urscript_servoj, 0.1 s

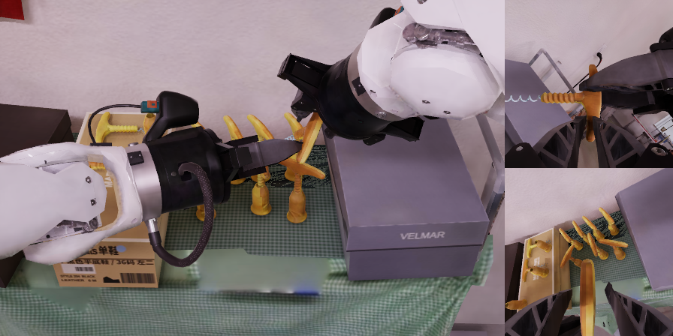R joints 59 -61 -45 -96 -165 19 -39, 516 -38 302, 55 32 -77, -11 -89 -45, 39. L joints -46 -50 59 -106 -158 -2 -33, 491 -20 290, 42 -90 -9, -60 -35 72, 13. Camera 14 5 728, 71 3 -70, 3 -100 -2
servoj([1.0237, -1.0671, -0.7869, -1.6690, -2.8753, 0.3376, -0.6726]) # right
rq_move(143) # right
servoj([-0.7949, -0.8770, 1.0263, -1.8546, -2.7630, -0.0354, -0.5841]) # left
rq_move(217) # left

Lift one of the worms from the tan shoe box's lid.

servoj([1.0230, -1.0678, -0.7888, -1.6680, -2.8737, 0.3365, -0.6723]) # right
rq_move(153) # right
rq_move(255) # left
